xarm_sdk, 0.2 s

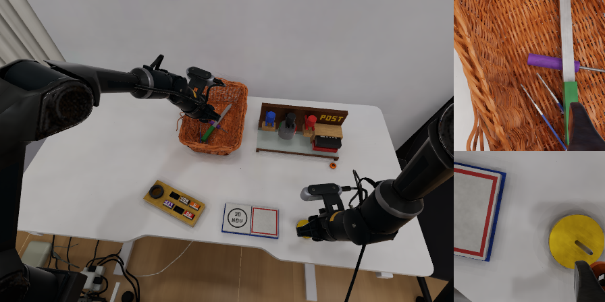R 201 -239 67, 25 8 -96, 26 -97 -2, 19. L 500 84 119, 45 -21 -87, -42 -91 0, 25. Camera -1 -35 681, 55 6 -83, 10 -99 0
right.set_servo_cartesian([200.9, -239.3, 67.2, -179.0, -15.2, 14.6])
right.set_gripper_position(160)
left.set_servo_cartesian([500.1, 83.6, 119.0, -180.0, -29.7, -24.6])
left.set_gripper_position(213)

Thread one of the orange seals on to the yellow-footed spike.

right.set_servo_cartesian([211.9, -234.3, 70.1, -178.9, -16.9, 14.6])
right.set_gripper_position(60)
left.set_servo_cartesian([500.4, 83.6, 119.1, -180.0, -29.7, -24.6])
left.set_gripper_position(215)
